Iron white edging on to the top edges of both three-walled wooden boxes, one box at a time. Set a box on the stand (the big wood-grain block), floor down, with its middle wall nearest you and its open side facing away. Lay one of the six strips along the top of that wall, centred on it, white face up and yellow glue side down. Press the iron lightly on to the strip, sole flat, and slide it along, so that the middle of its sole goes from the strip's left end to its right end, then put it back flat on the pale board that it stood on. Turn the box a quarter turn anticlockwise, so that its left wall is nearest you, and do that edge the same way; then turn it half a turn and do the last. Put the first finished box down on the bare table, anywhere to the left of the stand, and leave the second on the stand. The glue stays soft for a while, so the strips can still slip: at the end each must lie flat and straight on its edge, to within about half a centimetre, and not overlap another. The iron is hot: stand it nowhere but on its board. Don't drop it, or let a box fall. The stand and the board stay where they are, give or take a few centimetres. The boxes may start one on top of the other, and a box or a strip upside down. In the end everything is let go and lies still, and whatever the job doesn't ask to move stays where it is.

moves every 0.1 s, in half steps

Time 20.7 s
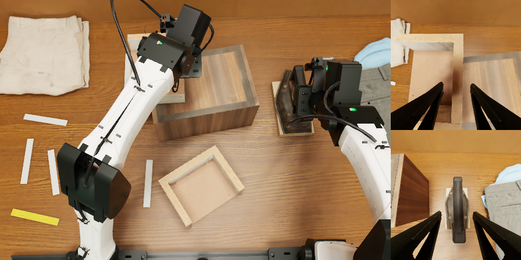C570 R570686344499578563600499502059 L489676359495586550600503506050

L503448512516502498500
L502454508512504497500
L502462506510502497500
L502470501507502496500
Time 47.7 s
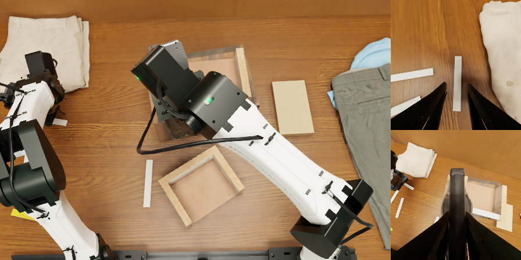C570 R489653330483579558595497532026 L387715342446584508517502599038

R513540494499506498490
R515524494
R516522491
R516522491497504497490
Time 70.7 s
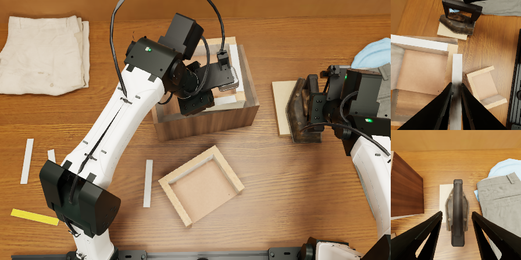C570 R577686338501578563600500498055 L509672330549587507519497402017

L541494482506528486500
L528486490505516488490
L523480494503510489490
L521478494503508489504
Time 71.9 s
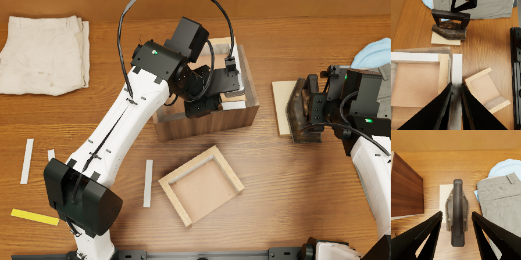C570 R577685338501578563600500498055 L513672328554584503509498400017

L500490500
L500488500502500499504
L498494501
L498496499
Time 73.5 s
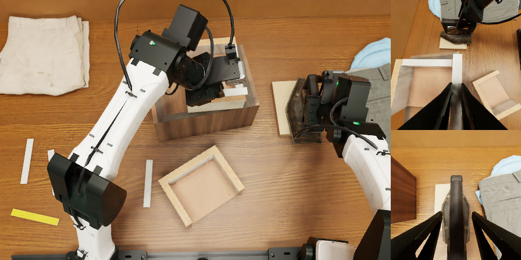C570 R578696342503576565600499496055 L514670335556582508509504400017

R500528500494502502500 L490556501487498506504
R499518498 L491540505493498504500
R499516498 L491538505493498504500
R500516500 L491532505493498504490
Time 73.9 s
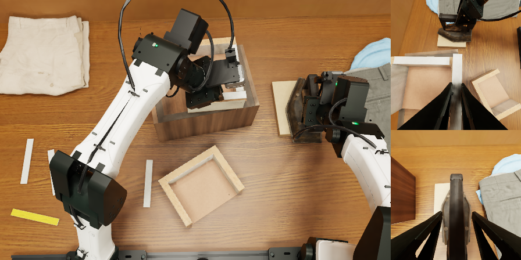C570 R578697342503576564600499496055 L514672335556583507509502400017

R500516500 L491528505493498504490
R500514500 L493526504495498504504
R500508500 L495524504495500504500
L499518502
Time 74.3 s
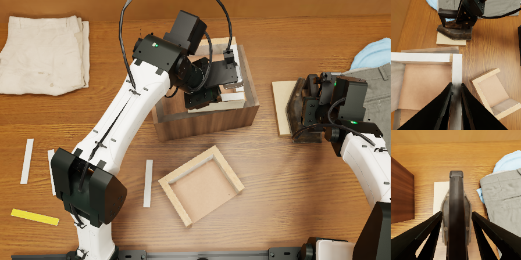C570 R578698342503578563600500496055 L513675335554584505509500400017

L499510502498500501490
hold
L500498500500500500504
L500496500
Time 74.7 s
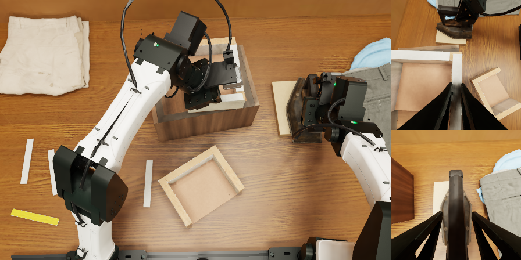C570 R578698341503578563600500495055 L513676335554584505509499400017

L502496499
L502496499502500499490
L502496499
L502496499500500500504
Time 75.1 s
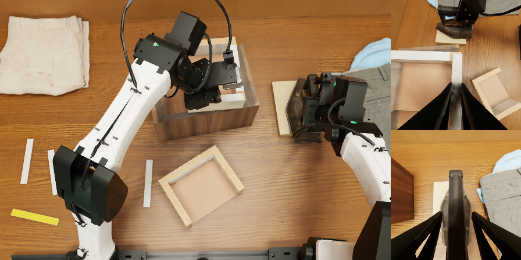C570 R578698341503578563600500495055 L513676335554584505509499400017

hold
L502496499
L500496500502500499490
hold
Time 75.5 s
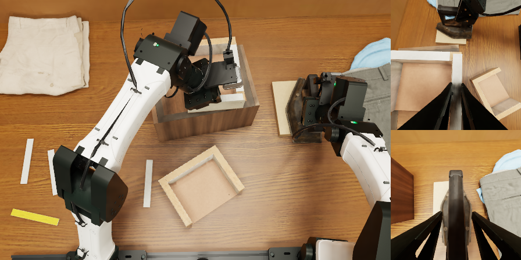C570 R578698341503578563600500495055 L513676335554584505509499400017

L500496500500500500504
hold
L500496500
L500496500502500499490
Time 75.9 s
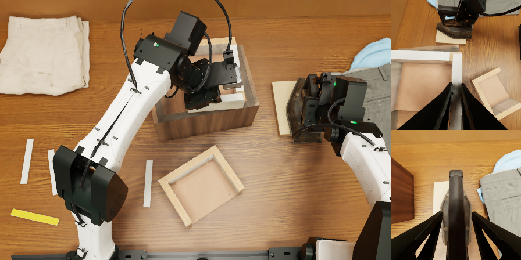C570 R578698342503578563600500495055 L513676335554584505509499400017

L500498500502500499520
L500498500502500499521
R500500500500500500460 L500498500500500500514
R500500500500500500460
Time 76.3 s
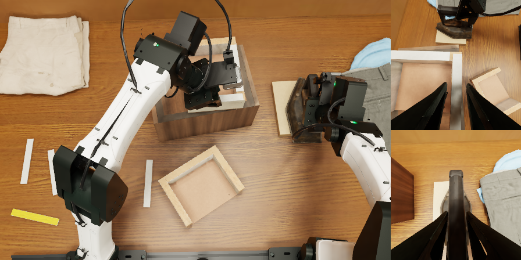C570 R578698342503578563600500495031 L513676335554584505509499400036

R500500500500500500466
R500500500500500500474
R500500500500500500474
R500500500500500500474
L500506500
L499514502
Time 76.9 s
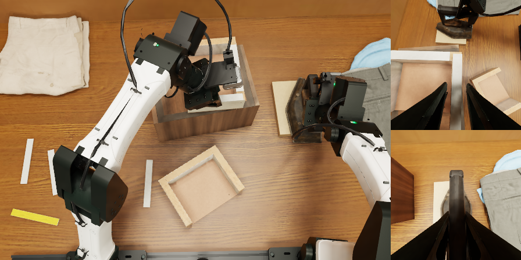C570 R578699342503578563600500496026 L513676336554584505509500400036

L498522501
L498530499
L496524495
L496514495
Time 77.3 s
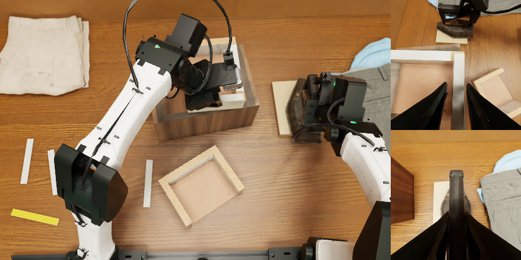C570 R578699342503578563600500496027 L513678336554584505509500400036

R501440512508500500490 L496512495498500501478
R503380524518500497490 L496512495498500501478
R501348525520500498490 L495510495498500501490
R500316531528500496490 L495510495
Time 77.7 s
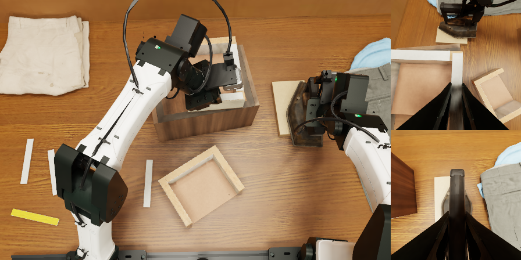C570 R578696338502584554600500495026 L514678336555584505509500400018

R483288534536498496490 L495510495498500501529
R464260541545498496490 L495508495498500501529
R441248548547498497490 L498502499500500500514
R426254548546498500490 L499496502
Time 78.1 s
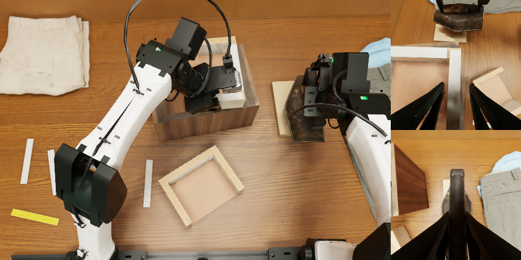C570 R570680339502586551600498499026 L513680335554584504509499400046

R421258537542498503490 L498450509508500498500
R423266528540500503490 L500404515511500495500
R428276524537502504490 L480366510519496493500
R429284522537504504490 L461364503518492491500
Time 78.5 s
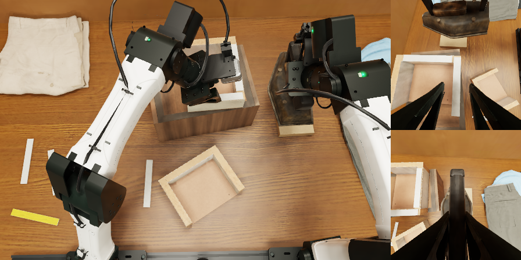C570 R555656340499585553600498505026 L511666335555583508510503401046

R423292513537504506490 L416450474503474497500
R415300507537502506490 L385508462498458501500
R396334494536498509490 L364546445490444503500
R384368485534494509490 L361556450488438503500
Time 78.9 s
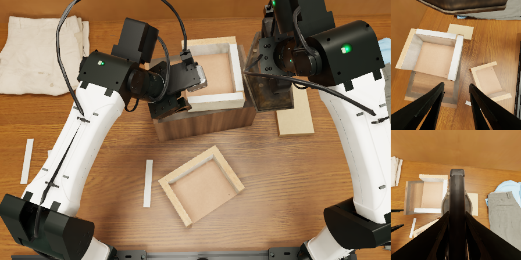C570 R536638340496583555599497511026 L492666329553582521530504405046

R382424471527490509490 L360556454490434501500
R387466461523490506490 L361554456492432500500
R390490464520490505490 L361556458492430500496
R391500466518490503490 L362562460492430500500
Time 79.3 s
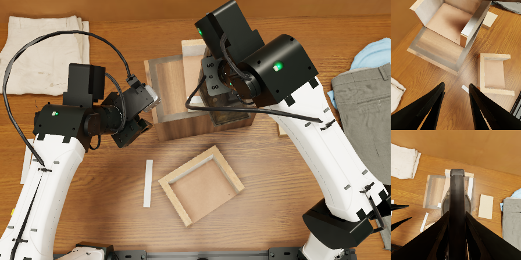C570 R511643334489584553597497525026 L468675321544582537562503421044

R399488472520492505490 L363568464494428500500
R403480480523492506490 L366574465494428500500
R437468489523498508490 L367576465494428500500
R464456498523502508490 L367580465494428500500
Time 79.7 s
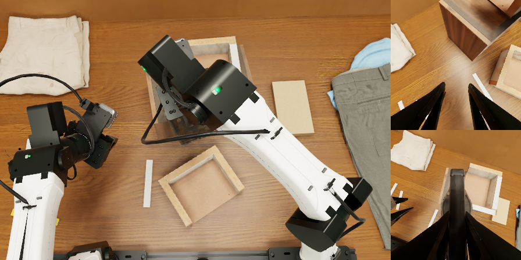C570 R492652327484585550593496535026 L444687315526582551587503451043

R496440507523508508490 L367580465493428498500
R513430515526510509490 L367580463495428497500
R520422519526510511490 L366586461493430496495
R522422519526510511490 L369594456488430493495
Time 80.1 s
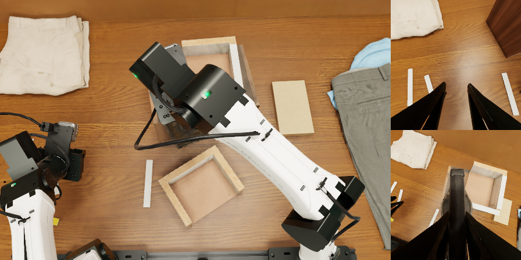C570 R490653327485585550593495535026 L421700310505581558599503488039

R519422517524508512490 L377592456487434491500
R519422515524508512490 L386588455489436491500
R518426512522508511490 L416564466492450494500
R517428508520506511490 L442548473492462494500
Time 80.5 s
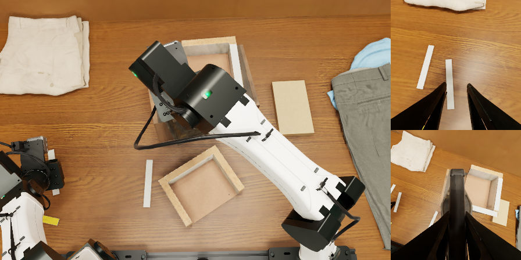C570 R491651328486583554594494533026 L403712304489582556598501518038

R514434504516504512490 L472530483494478493500
R513448501511502509490 L487520489495486495500
R510466497508502506490 L496514493495490495500
R504488499 L496514495495492495500
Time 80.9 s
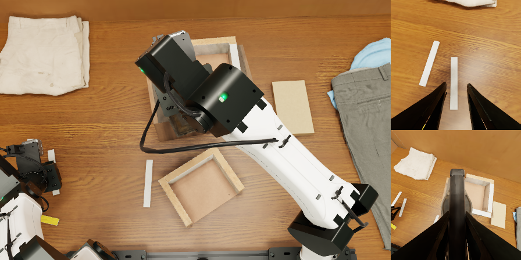C570 R493643329483578560595496531026 L401713303486583555597500524038

R500506500 L496514495495494497500
R496514501 L496512495495494497500
R494514502 L497508497497494497500
R494514502 L499506496
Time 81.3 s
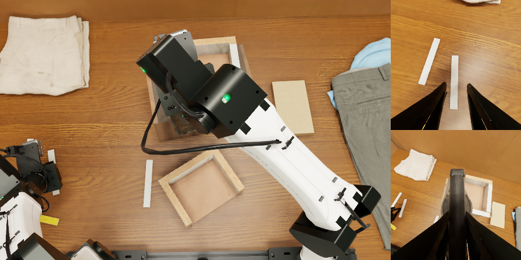C570 R493642329483578561595496531026 L401714303486584553597499526038

R494514502 L499504498
R494514502
R496514501
R496514501
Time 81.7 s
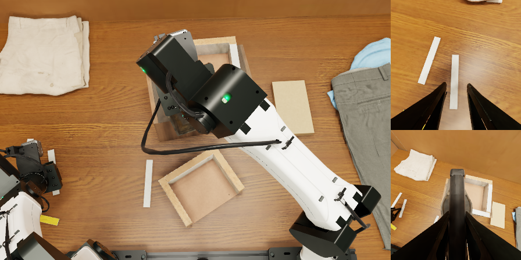C570 R493642329483577561595496531026 L401715302486584553596499527038

R496514501
R496514499
R496514499
R498528499498500501490
R499540496501504502490
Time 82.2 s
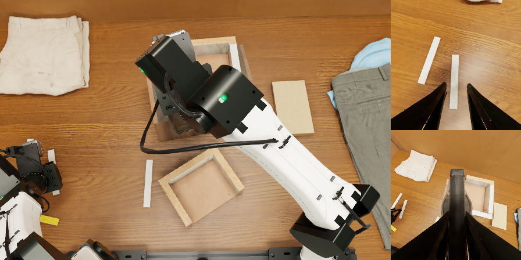C570 R491646330483577561595497531026 L401715302486584553596499527038

R504544491
R514524484
R514508490504502505490
R510524493500502500490
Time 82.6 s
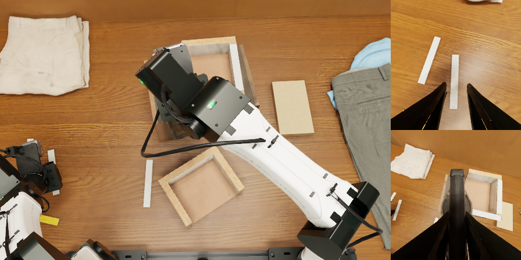C570 R491654330484578561596497530026 L401715302486584553596499527038

R508522492
R506522492
R506522492496500495490
R506522492496500495490
